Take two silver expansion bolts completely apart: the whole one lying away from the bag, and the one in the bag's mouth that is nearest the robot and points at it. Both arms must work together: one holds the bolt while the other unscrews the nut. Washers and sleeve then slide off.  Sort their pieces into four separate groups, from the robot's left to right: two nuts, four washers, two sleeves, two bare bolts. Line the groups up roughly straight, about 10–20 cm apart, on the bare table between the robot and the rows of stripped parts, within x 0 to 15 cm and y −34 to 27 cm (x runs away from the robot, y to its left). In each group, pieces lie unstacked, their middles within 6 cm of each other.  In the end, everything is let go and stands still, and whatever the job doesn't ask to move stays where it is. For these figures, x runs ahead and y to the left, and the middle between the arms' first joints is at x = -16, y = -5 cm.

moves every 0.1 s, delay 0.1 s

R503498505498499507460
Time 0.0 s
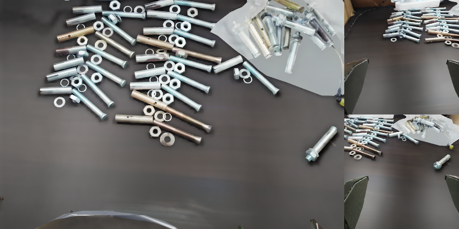C572 R533668272493535594600502507082e537633187 L460667278518529594598502481082e450634192

R505496509495498514460
R509497514492500519460
R511499515489501520474
R515502519487505517486
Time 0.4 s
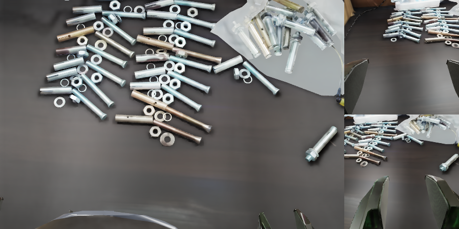C572 R534667277485537592598518509033e541636190 L460667278518529594598502481082e450634192

R518505520485509515495
R519510521483513509500e523523536
R519513519482515504500e521522540
R519516517483516500500
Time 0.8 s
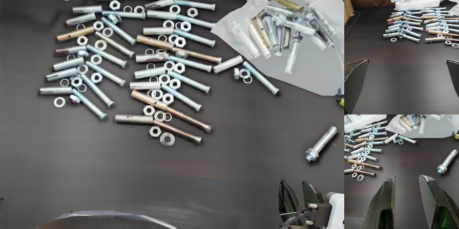C572 R539667286489548587594533494024e547645201 L460667278518529594598502481082e450634192

R519518516483517497500
R519518515484517494500
R518517515484516493500
R517518513485516492500
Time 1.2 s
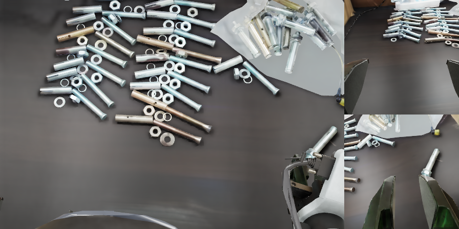C572 R545671293508561579592526471024e549652217 L460667278518529594598502481082e450634192

R516518513485515491500
R515517512486515490500
R515515513487515489500
R511511507491510492500
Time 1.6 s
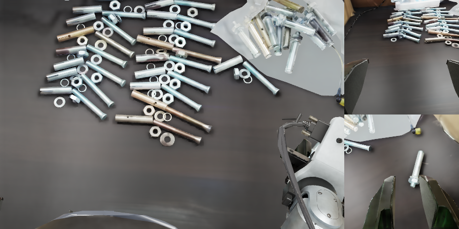C572 R549676299527571565587511452024e546656229 L460667278518529594598502481082e450634192

R511509507492509492500
R510507508493509492500
R509505511493510492500
R508504506495507494500
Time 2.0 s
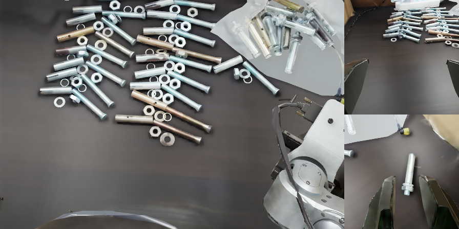C572 R552680301540574554581498442024e543656237 L460667278518529594598502481082e450634192

R507503505496505495500
R506502507497505495500
R506501509497506495500
R506502508496506495500
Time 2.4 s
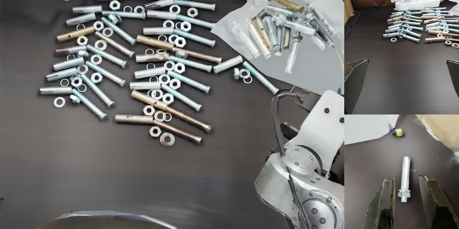C572 R554682303548574547577490437024e541656241 L460667278518529594598502481082e450634192

R506502508496506494500e488498515
R504500506498504496500e487499512
R504498504499502497500
R506496503
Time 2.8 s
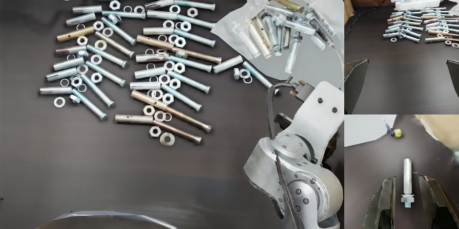C572 R555683304554574541573484433024e538655244 L460667278518529594598502481082e450634192

R502496504
R501496505
R501495505
R500497503
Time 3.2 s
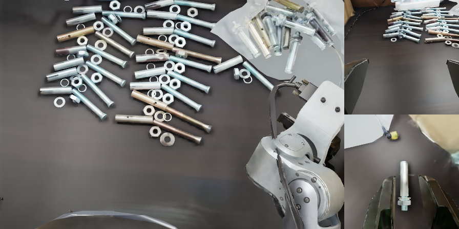C572 R555683304555573541572483433024e537655245 L460667278518529594598502481082e450634192

R500498502
R500499501
hold
hold
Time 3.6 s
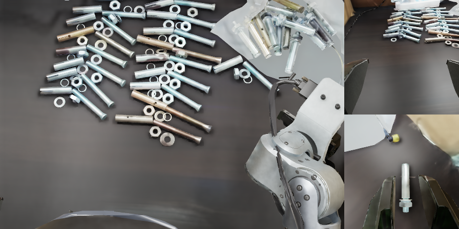C572 R555683305555573541572483433024e537655245 L460667278518529594598502481082e450634192

hold
R504507501500501499500
R507513502500501498500
R508515503
R506514502500500498500
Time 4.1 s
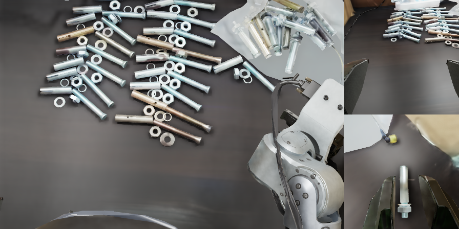C572 R557685305556572540571483432024e538655245 L460667278518529594598502481082e450634192

R505512501
R505511501501501498500
R505509501
R504506500
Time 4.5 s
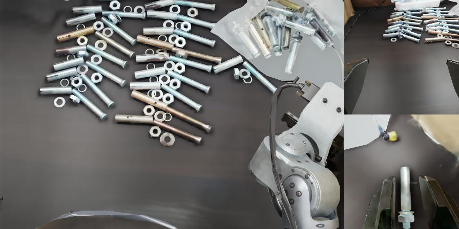C572 R559689306557571540571482432024e539655245 L460667278518529594598502481082e450634192

R503507499
R502508499
R502508499
R502505500
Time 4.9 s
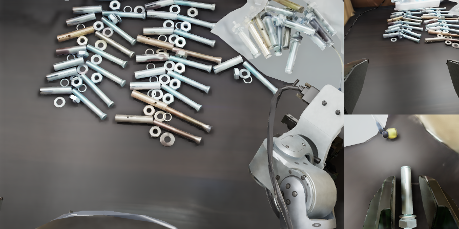C572 R559691306558571540570482431024e539655244 L460667278518529594598502481082e450634192

R501503499
R500504498
R500503498
R500503498
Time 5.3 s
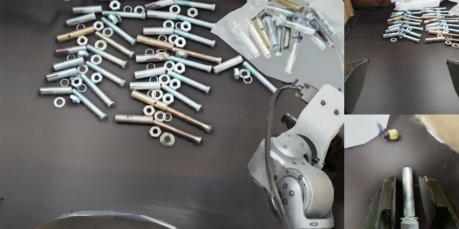C572 R559691307559570541570482431023e539655244 L460667278518529594598502481082e450634192

R500503498
R500503498
R500503498
R500503498499499500477 L500500500500500500460
R500502498499500500477 L500500500500500500460
R500496496498500499489 L500500500500500500465
R498490495498501499491 L500500500500500500484
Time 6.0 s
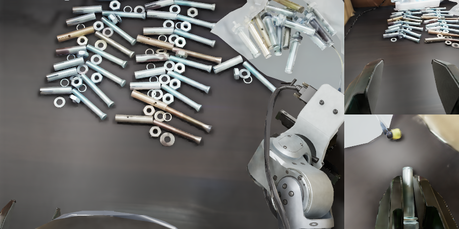C572 R559692307558570541571482432011e539655244 L460667278518529594598502481045e450634192

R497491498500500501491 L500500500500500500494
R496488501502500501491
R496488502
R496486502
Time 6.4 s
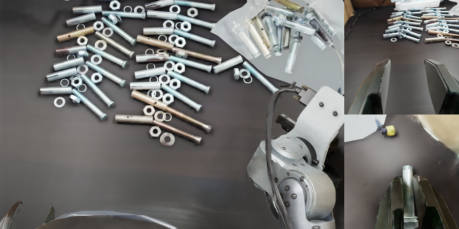C572 R559690305559571539570479432008e539655244 L460667278518529594598502481035e450634192

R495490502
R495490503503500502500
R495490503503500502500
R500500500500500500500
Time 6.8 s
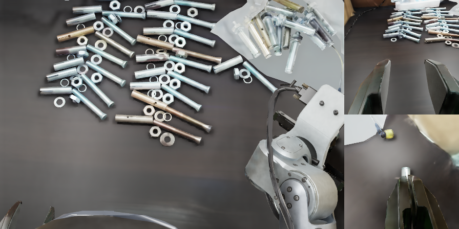C572 R558687304559571539570479432000e538655244 L460667278518529594598502481035e450634192

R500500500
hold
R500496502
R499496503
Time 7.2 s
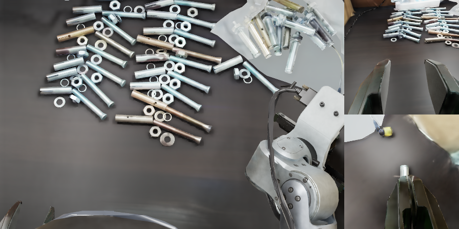C572 R558688304559571538570478432000e538656244 L460667278518529594598502481035e450634192

R499496503
R499496503502500500524
R499496503502500501524
R499497503502500501517
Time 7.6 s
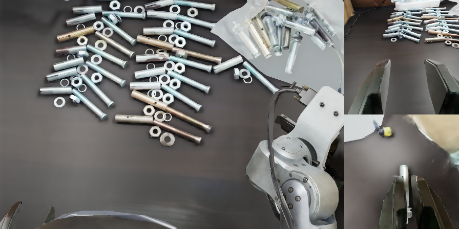C572 R558687304559571538570478432014e538656244 L460667278518529594598502481035e450634192

R499498503
R499499502
hold
hold
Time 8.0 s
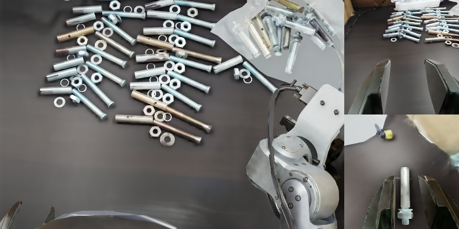C572 R558687304559571539570479432023e538655244 L460667278518529594598502481035e450634192

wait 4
R501504500501501500500
R502508500502501501500
R503510499502501501500
R504510498501501500500
R504507498
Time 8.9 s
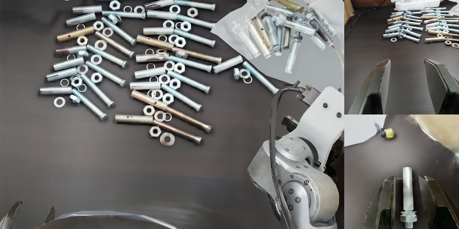C572 R558689305557571540570483430023e538656243 L460667278518529594598502481035e450634192

R504507498
R503508498
R503508498
R503506497
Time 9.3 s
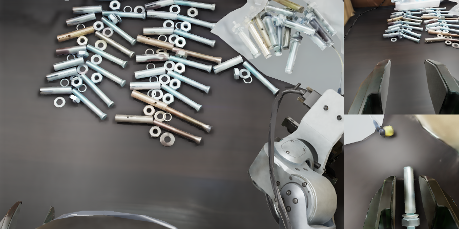C572 R559691305557571541569484430023e538656243 L460667278518529594598502481035e450634192

R503504497
R503502497
R503502497
R503502497
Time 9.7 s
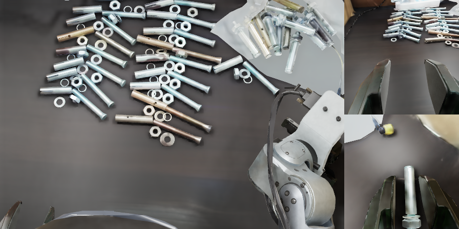C572 R559691305558571541569484430023e538656242 L460667278518529594598502481035e450634192

R502502497
R502502497
R501502498
R501502498
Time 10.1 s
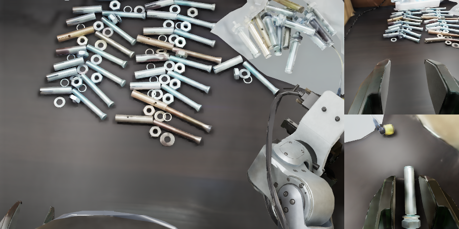C572 R559691305558570541570483430023e539656242 L460667278518529594598502481035e450634192

R500502498
R500502498500500500477
R500502498499500500477
R501501499499500500489
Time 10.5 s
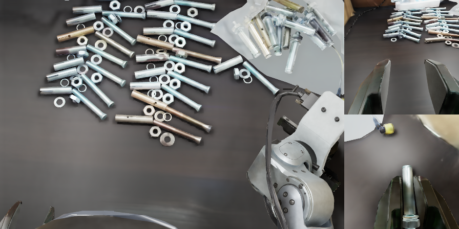C572 R559692305558570541570483430011e539656242 L460667278518529594598502481035e450634192

R500501499499500500491
R500501499500500501491
R500501499500500501491
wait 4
R500496499
R499491498
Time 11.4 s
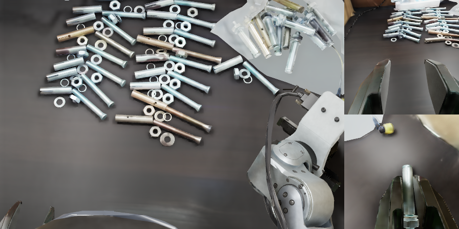C572 R559692305558570541570483430011e539656242 L460667278518529594598502481035e450634192

R495485497
R491480500
R486477501
R485476500
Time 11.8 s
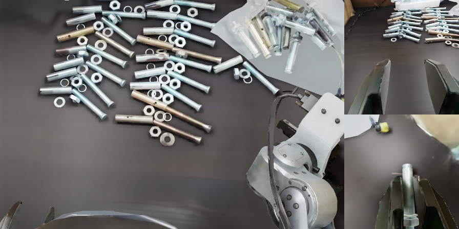C572 R558688302559571539569480431011e538656242 L460667278518529594598502481035e450634192

R489482502
R493488504503500501491
R496493505e494500503
R496494506503500501491
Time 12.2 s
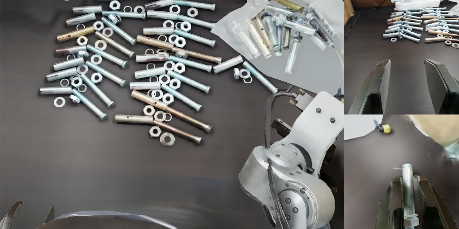C572 R555684301559571538569480431011e536656242 L460667278518529594598502481035e450634192

R498494506503500500491
R499494505503500500491
R498496504
R499497503
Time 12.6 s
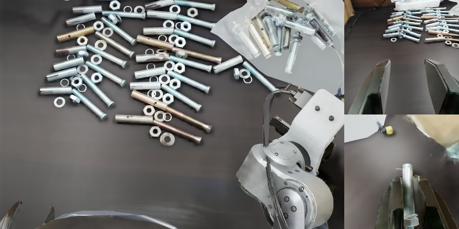C572 R555684302558571539569482430011e535656242 L460667278518529594598502481035e450634192

R499498502
hold
hold
hold
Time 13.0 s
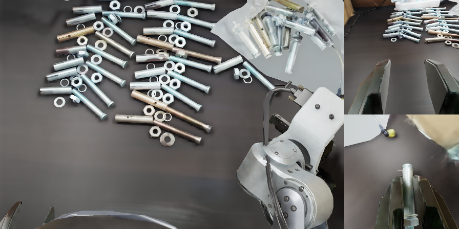C572 R554683303558571540569483430011e535656243 L460667278518529594598502481035e450634192

hold
R499500501501500500491e500500499
R495498504503499500491e501500499
R490495507506498501491e502500498
R484493510508497502491e504500498
R478492511511497503491e505500497
R472493510512497505491e506500496
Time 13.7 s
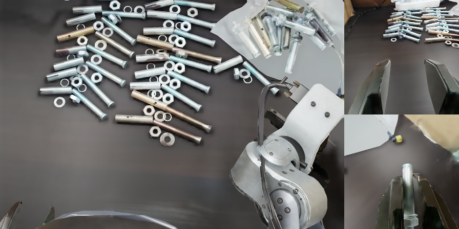C572 R552681305557568546570489429011e535656242 L460667278518529594598502481035e450634192

R466494508512497507491e506500496
R462497505512496509491e506500496
R460500500510496511491e507500495
R460503495509496513491e507500494
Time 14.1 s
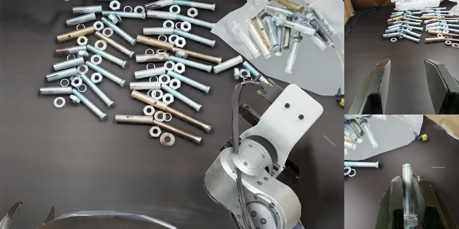C572 R540678308550564558573505432011e537656241 L460667278518529594598502481035e450634192

R460506490506497514491e507500494
R463510485504498514491e506500493
R466512481501498514491e506500494
R471514479499499513491e506500493
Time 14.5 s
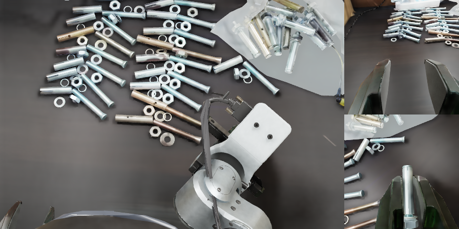C572 R527680305538566565574521436011e540656240 L460667278518529594598502481035e450634192

R475514478498499512491e506500494
R480514479497500510491e505500495
R487511482497500508491e504500495
R492508488497501505491e502500497
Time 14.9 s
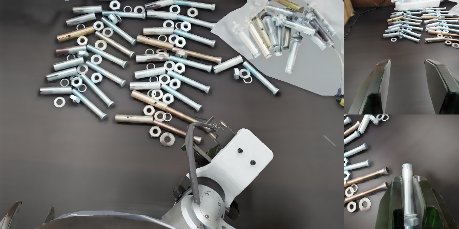C572 R519684298528571564571529436011e541656238 L460667278518529594598502481035e450634192

R497505493498501503491e501500498
R500504496
R501503498
R502502498
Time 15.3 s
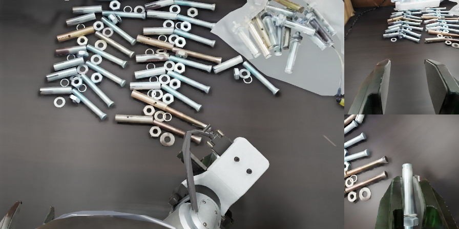C572 R517685296525573563570531436011e542656238 L460667278518529594598502481035e450634192

R502502498
R502502498
R501502499
hold
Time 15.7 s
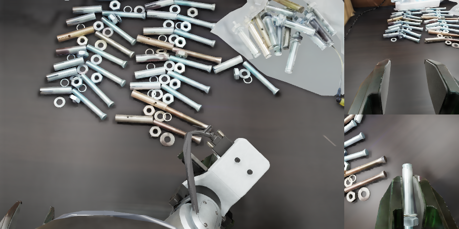C572 R517685296525574563570531435011e542656238 L460667278518529594598502481035e450634192

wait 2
R501505500500502499491
R501509500500504499491
R502510500500505499491
R501505500
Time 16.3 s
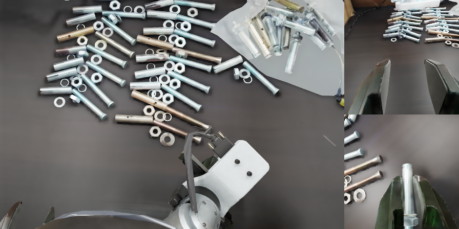C572 R518687296528574561568530433011e541656237 L460667278518529594598502481035e450634192

R500505500501502500491e491503492
R499505500501503500491e488504491
R500507501501503499491
R502506502501503498491
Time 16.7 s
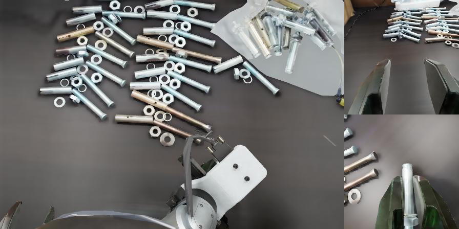C572 R518690295529575560565531430011e538657235 L460667278518529594598502481035e450634192

R501504501
hold
hold
R499499501
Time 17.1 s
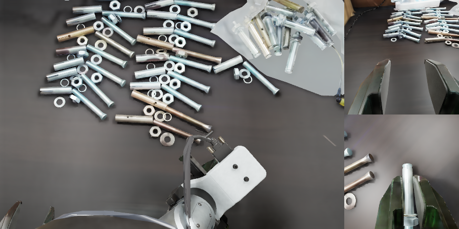C572 R518691295531574559564530429011e537658234 L460667278518529594598502481035e450634192

hold
hold
hold
R500499500500500500514
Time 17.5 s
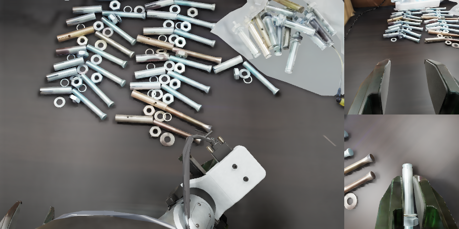C572 R518691295531574560564530429011e537658234 L460667278518529594598502481035e450634192

R499499500500500500512
R499499500500500500509
hold
hold
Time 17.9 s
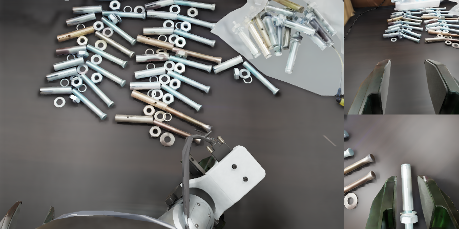C572 R518691295532574560564530429021e537658235 L460667278518529594598502481035e450634192

hold
R499489502500499501500
R498477503499498501500
R496480505495491504500
R495490505490485506500
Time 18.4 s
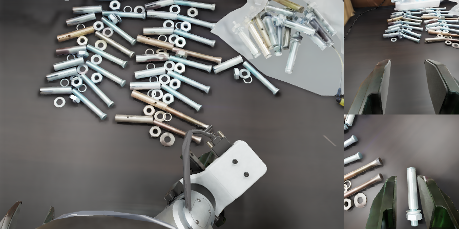C572 R517686297530574560565531430021e538657236 L460667278518529594598502481035e450634192

R495498506488481506500e515495511
R492500506488479506500e513494513
R492500507490478504500
R493499507491477503500
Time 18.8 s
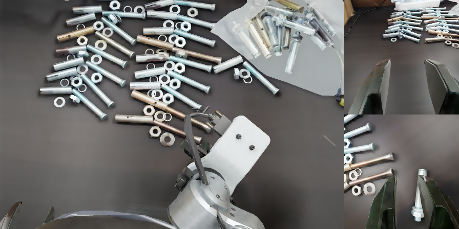C572 R515684299513582556577527443021e542655241 L460667278518529594598502481035e450634192

R493501506492477503500
R495502505492477502500
R495501505493477501500
R495500505494477500500
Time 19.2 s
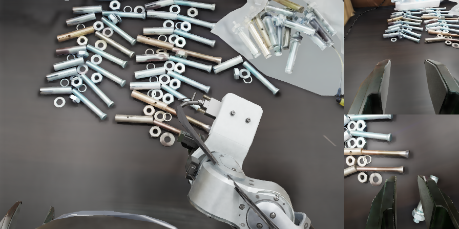C572 R513684302497586551590524465021e548651248 L460667278518529594598502481035e450634192

R496500505495477500500
R497501505495477500500e503489515
R497501504495476499500e500491514
R498500505496477499500
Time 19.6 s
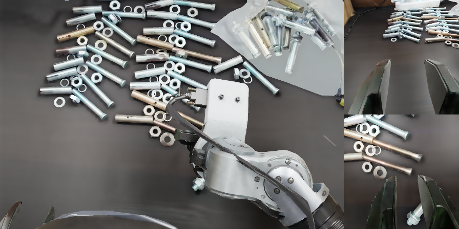C572 R511684303485589544597521491021e551646254 L460667278518529594598502481035e450634192

R500498506498477498500
R500499506498477498500
R500500504498477498500
R500500504498477497500e497486516
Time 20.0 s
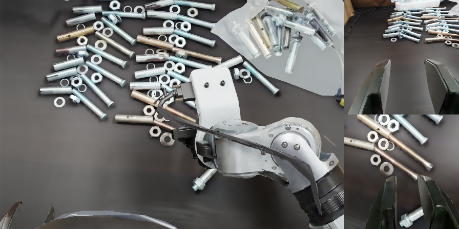C572 R509683305474590536596520520021e550641260 L460667278518529594598502481035e450634192

R501500504499478497500e497484515
R501499505499478497500
R503498506500478497500
R502499505499478497500
